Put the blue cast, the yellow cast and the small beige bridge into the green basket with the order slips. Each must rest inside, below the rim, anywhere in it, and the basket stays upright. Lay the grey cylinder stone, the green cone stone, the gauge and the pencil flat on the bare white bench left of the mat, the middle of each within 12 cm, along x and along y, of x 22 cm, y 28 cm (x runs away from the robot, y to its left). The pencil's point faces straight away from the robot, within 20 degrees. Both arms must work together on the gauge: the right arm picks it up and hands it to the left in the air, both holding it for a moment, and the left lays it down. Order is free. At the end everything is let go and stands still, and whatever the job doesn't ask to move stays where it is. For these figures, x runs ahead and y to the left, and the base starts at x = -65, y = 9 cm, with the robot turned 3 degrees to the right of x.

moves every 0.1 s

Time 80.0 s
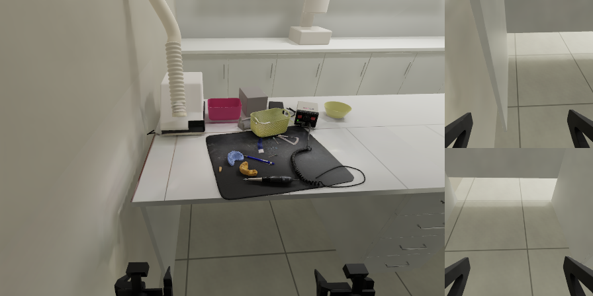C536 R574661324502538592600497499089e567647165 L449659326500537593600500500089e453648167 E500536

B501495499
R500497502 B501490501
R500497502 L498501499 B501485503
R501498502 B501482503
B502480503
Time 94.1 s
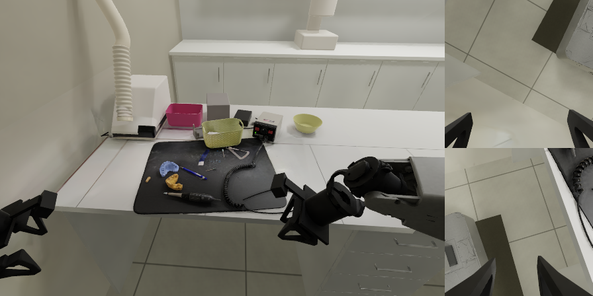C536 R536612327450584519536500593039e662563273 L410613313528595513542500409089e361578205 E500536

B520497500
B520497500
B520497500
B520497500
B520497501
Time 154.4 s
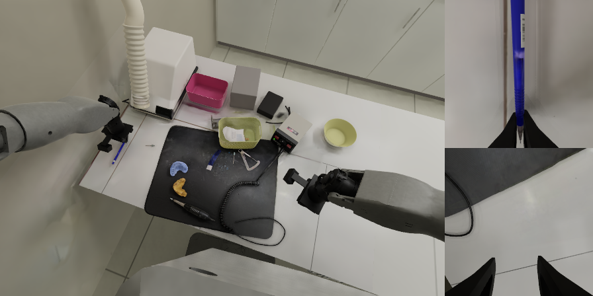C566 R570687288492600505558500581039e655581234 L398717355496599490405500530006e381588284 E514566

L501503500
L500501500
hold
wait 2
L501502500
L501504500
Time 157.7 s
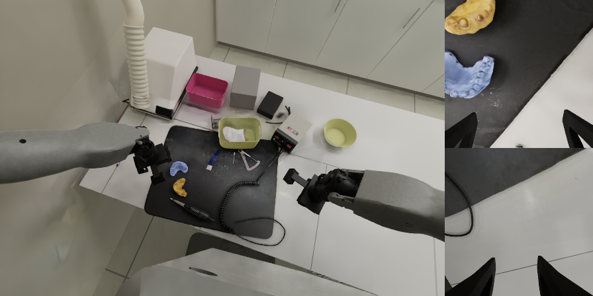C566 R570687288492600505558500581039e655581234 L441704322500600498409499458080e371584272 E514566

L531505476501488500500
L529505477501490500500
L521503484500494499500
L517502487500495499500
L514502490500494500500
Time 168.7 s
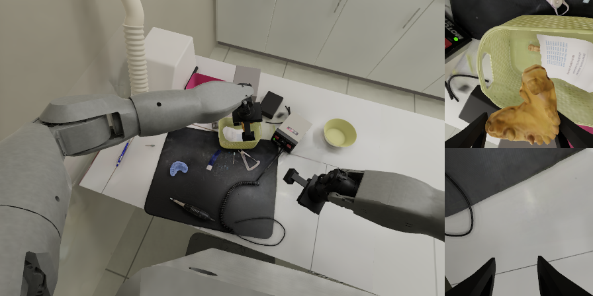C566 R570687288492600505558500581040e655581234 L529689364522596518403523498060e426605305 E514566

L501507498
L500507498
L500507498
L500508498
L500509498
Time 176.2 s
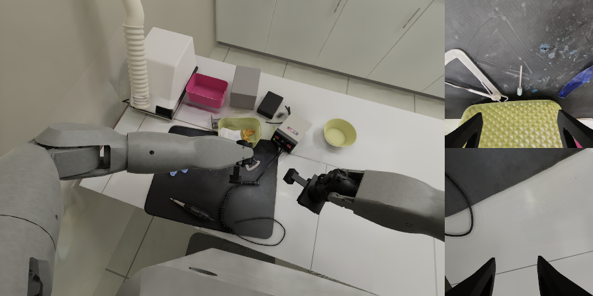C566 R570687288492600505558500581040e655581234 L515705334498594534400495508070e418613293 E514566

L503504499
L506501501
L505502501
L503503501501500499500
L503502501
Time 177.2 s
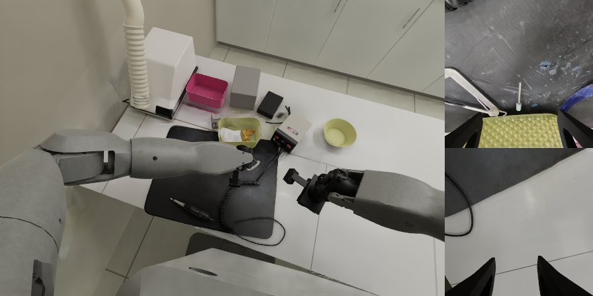C566 R570687288492600505558500581040e655581234 L515710333497594534401494508070e419616291 E514566

L505495503
L504496502
L503497501
L501497501
L501498501
hold
L500501503501501500460
L500502505501502500460
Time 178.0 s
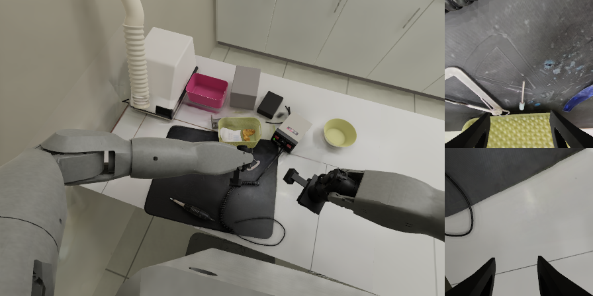C566 R570687288492600505558500581040e655581234 L516710333499594535401495509045e419616291 E514566

L500502505500501500470
L500502506500501501491
L501503507
L502502506500502500500
L501502505
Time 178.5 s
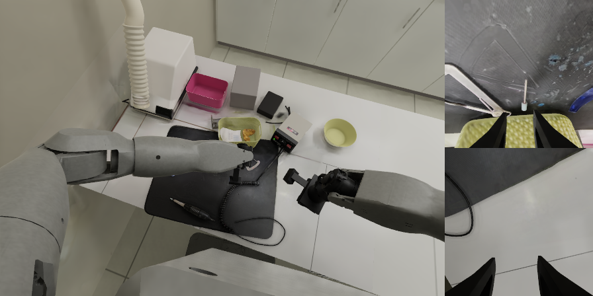C566 R570687288492600505558500581040e655581234 L516712335499594535401495511025e421616292 E514566

L499504505
L499504505
L500504503
L501505503500501500500
L500504502
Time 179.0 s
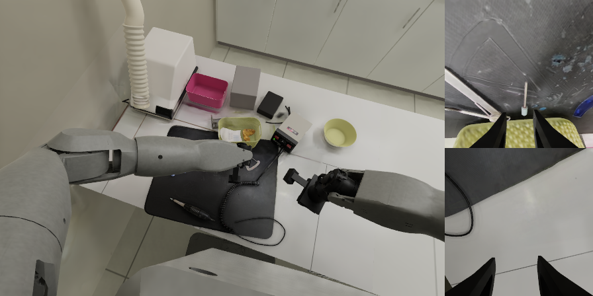C566 R570687288492600505558500581040e655581234 L516714337500594535401495512025e422617292 E514566

L499505501e501504495
L500506501e502505495
L499507499
L500506499
L499507499
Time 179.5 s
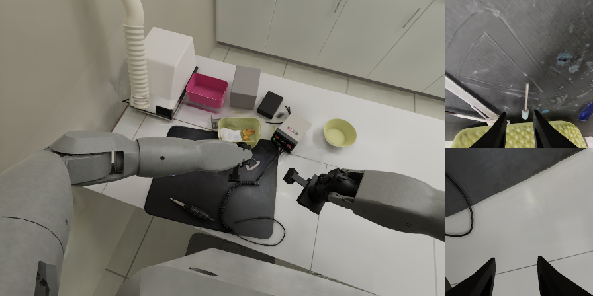C566 R570687288492600505558500581040e655581234 L517716339500594535401495512025e423618291 E514566

L499507499
L499507498
L500507498
L500506499
L499505499
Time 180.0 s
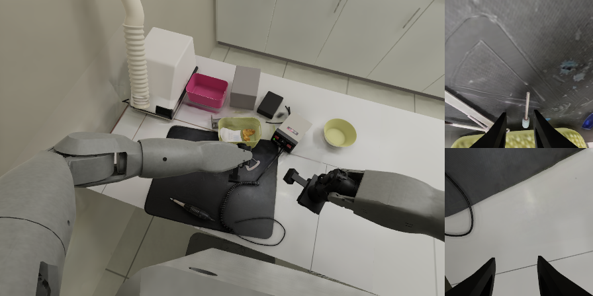C566 R570687288492600505558500581040e655581234 L517718339499594535401495512025e424619291 E514566

L500500500
hold
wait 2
L499500500500500500474
L499500500500500500474
L500500499500500500489
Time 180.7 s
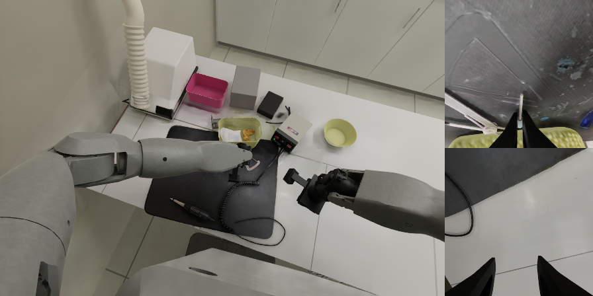C566 R570687288492600505558500581040e655581234 L516718339498593536401494512005e424619291 E514566

L501500499500500499495
L501500499500500499495
L501500498500500499495
L501500498
L501501498
L501501498
L501500498
L501500498
L501501498
L501500498
L501500498
L501493495
L501486493
L498475491
L491469492
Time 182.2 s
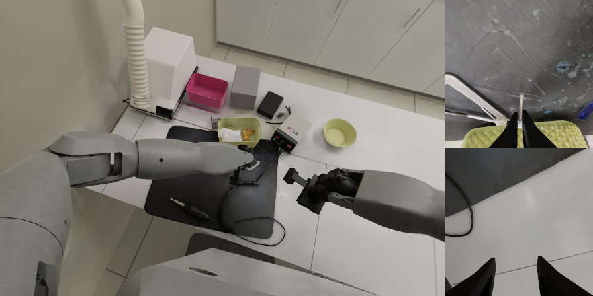C566 R570687288492600505558500581040e655581234 L517713334500594535401495513005e421617291 E514566

L480464495500497501495
L473460501500495500495
L468466508501494500495
L463476511501493500495
L467484509500494500495
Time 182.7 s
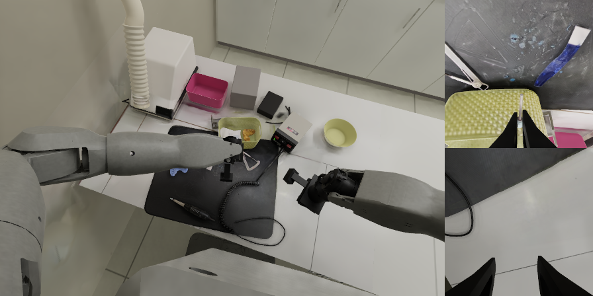C566 R570687288492600505558500581040e655581234 L505698335499594534400497506005e408611290 E514566

L465490510500494501495
L464492512500494501495
L462492513500494500495e475489489
L473494510501495500495e483493490
L471499506500495501495
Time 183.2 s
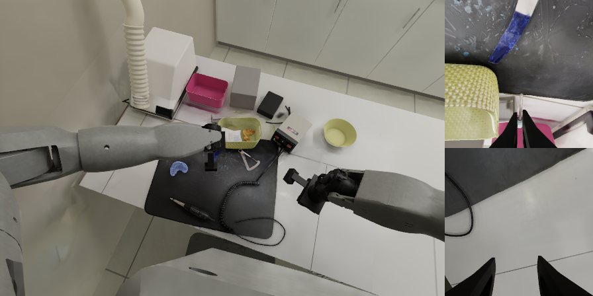C566 R570687288492600505558500581040e655581234 L490694343496593535400497496005e397605287 E514566

L468501504499495501495
L463498509499494500495
L469498508500495501495
L470497510501495501495
L468499510500494500495
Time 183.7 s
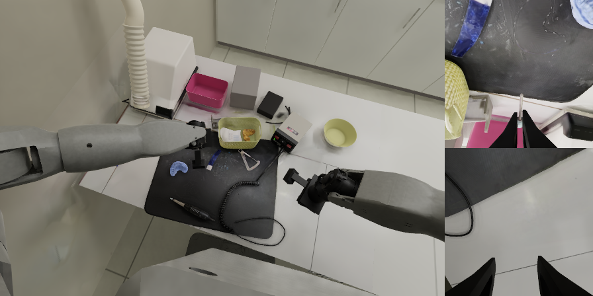C566 R570687288492600505558500581040e655581234 L478694345495594534401498489005e390601284 E514566

L462499511500493500495
L470498508500495501495
L470499508500495501495
L468501509500494500495
L462501511500493500495
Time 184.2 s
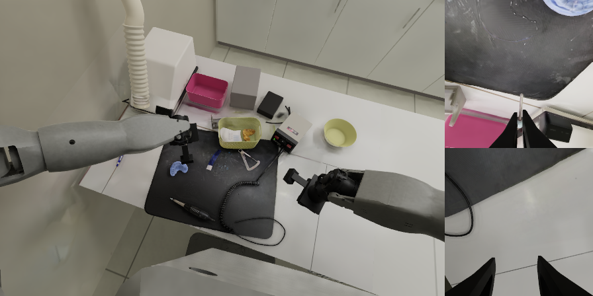C566 R570687288492600505558500581040e655581234 L465695350493594533402500481005e385597281 E514566

L470500508500495502495
L469500509500495502495e491495491
L469501510500495500495e490496490
L463504509499494500495
L470504503499496501495
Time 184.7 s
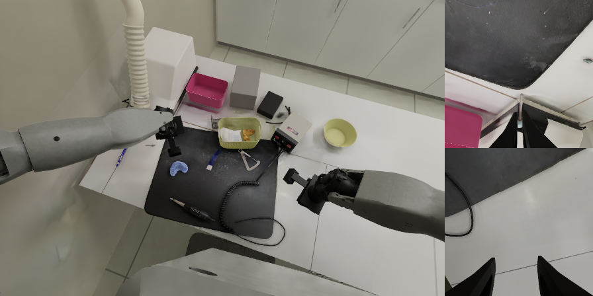C566 R570687288492600505558500581040e655581234 L453694356492594534404502473005e380594278 E514566

L470506505500495502495
L470508509500495500495
L468510510499495500495
L467516510499494501495
L469521511500495501495
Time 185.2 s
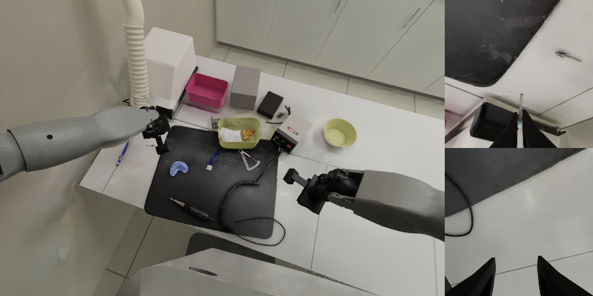C566 R570687288492600505558500581040e655581234 L436701361488594533407501464005e379593276 E514566

L476521507500496501495
L485521505
L492520504499498500495
L495518503
L496511501
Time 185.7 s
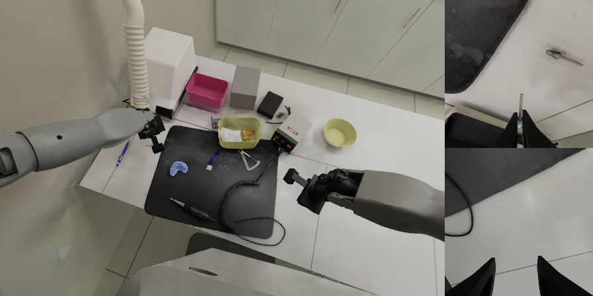C566 R570687288492600505558500581040e655581234 L429710364487594532408501460005e381597276 E514566

L497509500
L498509500
L499510500
L500509498
L500507499
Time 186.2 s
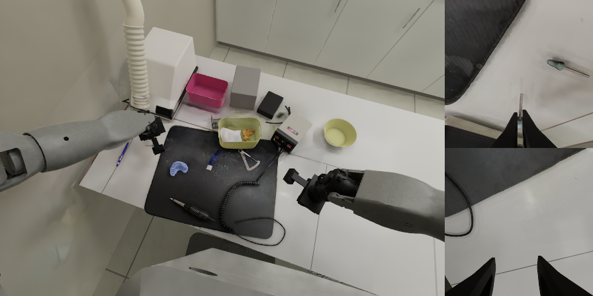C566 R570687288492600505558500581040e655581234 L428715365487594532408501460005e383599277 E514566

L500506499
L499504499
L499505498
L499505499
L499504499
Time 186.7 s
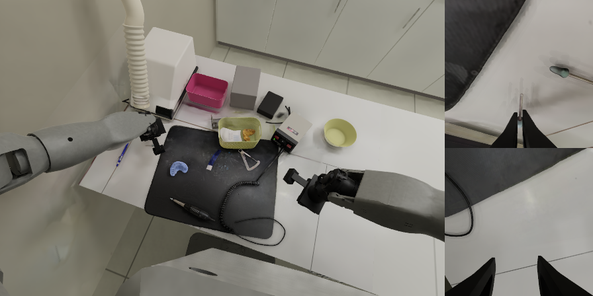C566 R570687288492600505558500581040e655581234 L428717366487594532408501460005e385600277 E514566

L500502498
hold
hold
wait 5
L500498500500500500540
L500497500500500500540
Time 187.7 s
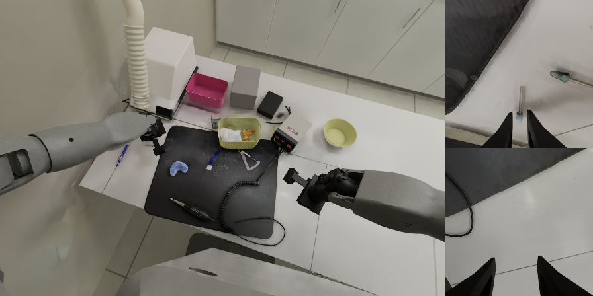C566 R570687288492600505558500581040e655581234 L428718365487594532408501460024e385600277 E514566

L500490498500500500540
L501484497500501500540
L503478494499503499536
L502475493499505500520
L506474489498509499506
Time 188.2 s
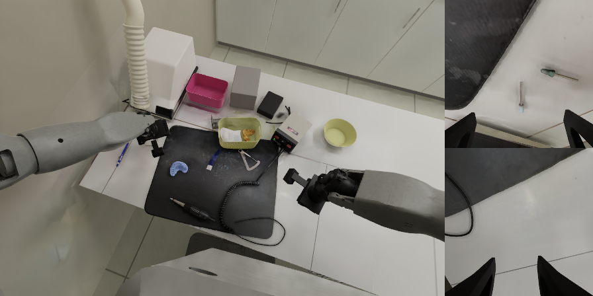C566 R570687288492600505558500581040e655581234 L431711360490595530406500467082e381596275 E514566

L510473487497511499500
L512479485497514499500
L514486484496516499500
L515492482495517499500
L516494483496517499500
